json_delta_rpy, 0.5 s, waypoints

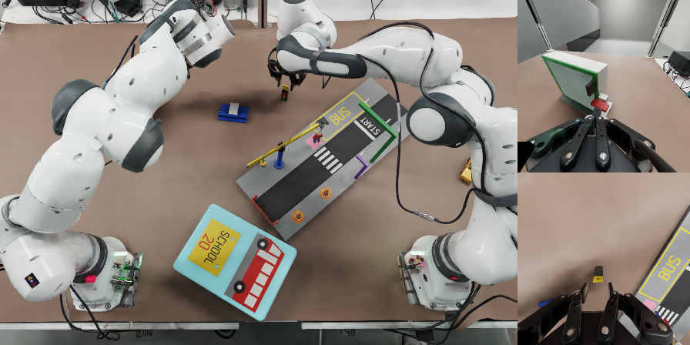R 598 -72 101, -8 1 -100, -38 -93 2, 43. L 594 396 143, -13 82 -56, 99 16 0, 0. Camera -80 21 1045, 34 1 -94, 0 -100 -1

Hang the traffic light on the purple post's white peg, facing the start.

{"right": {"position": {"x": 4.7, "y": -0.7, "z": -34.7}, "rotation": {"roll": 0.8, "pitch": -0.4, "yaw": -0.1}}, "left": {"position": {"x": -1.7, "y": -0.2, "z": 1.4}, "rotation": {"roll": -0.1, "pitch": 0.0, "yaw": 0.0}}}
